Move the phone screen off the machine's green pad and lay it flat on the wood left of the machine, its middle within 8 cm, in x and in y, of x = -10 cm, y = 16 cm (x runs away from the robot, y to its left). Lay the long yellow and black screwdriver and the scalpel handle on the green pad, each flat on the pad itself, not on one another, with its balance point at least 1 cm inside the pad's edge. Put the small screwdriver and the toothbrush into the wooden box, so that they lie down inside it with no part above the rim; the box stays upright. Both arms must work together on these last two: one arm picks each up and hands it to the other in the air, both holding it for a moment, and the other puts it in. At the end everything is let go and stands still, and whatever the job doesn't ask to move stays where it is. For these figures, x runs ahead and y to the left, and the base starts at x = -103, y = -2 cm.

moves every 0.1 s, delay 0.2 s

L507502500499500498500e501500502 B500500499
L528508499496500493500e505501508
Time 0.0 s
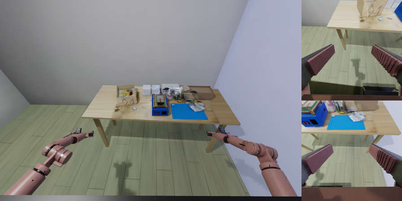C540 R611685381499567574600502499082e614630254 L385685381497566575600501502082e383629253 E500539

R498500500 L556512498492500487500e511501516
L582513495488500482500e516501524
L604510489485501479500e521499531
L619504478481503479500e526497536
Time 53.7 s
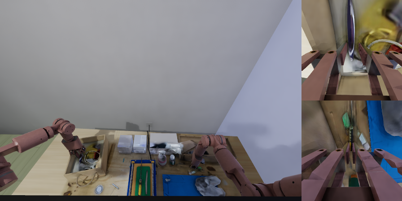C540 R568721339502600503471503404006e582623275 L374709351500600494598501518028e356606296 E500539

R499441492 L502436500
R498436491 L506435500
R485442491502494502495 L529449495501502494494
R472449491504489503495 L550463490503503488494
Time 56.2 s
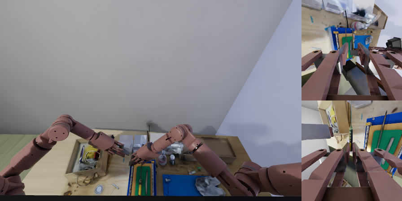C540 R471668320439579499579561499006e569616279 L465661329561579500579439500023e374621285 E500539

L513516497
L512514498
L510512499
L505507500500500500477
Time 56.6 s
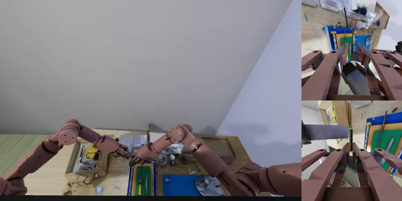C540 R471668320439579499579561499006e569616279 L470668328561579500579439500023e377622284 E500539

L502502499500500500477
L500500500500500500488
L500500500500500500494
L500500500500500500494
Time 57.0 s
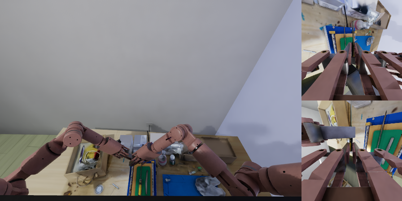C540 R471668320439579499579561499006e569616279 L471670328561579500579439500007e378623283 E500539

L500500500500500500494
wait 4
R499500500500500500514
R500500500500500500512
R500500500500500500509
hold
hold
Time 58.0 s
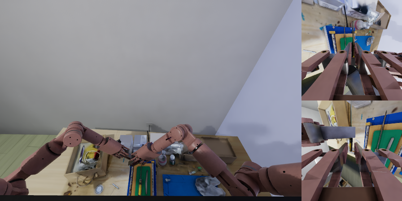C540 R472666319439579499579561498017e571614278 L472667328561579500579439500007e379621282 E500539

hold
R508492500
R517483500
R534485498501501495500 L487498500
R548489494501500491500 L474497500
R553493492500500489500 L457500510502504505494
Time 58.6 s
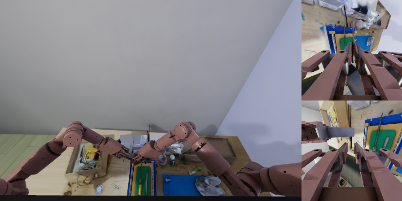C540 R480661318441581500581559498017e574615279 L471667327561579499579439500007e377620283 E500539

R554497492500500487500 L446503519503508509494
R542498494501500490500 L442504528504510512494
R530498497501500493500 L441505532504512514494
R515499498500500497500 L441505534505512514494
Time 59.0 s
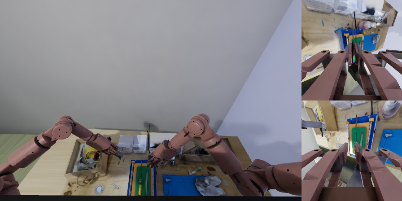C540 R501659315455589499589545499017e581617281 L450668333552586496585448489007e367613289 E500539

R504499500 L441505534505512514494
L441506533505512514494
L442505533505512514494
L441505532504512515494
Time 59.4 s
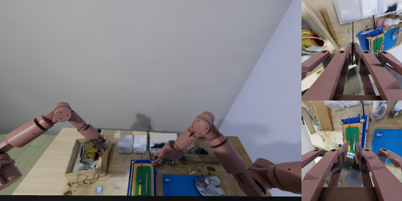C540 R504661315458591499591542499017e582619283 L424673348532595495590468469007e360604301 E500539

L441505532504512515494
L444509531505512515494
L445513531505513515494
L461525521503509510494
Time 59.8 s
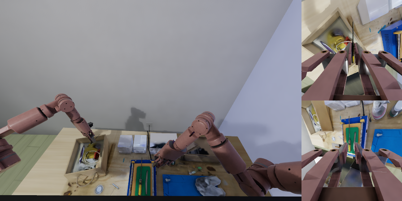C540 R504661315458591499591542499017e582619283 L399676361509600497586491451007e358596308 E500539

L477534513501503504494
L490542504
L497544500
L500545498
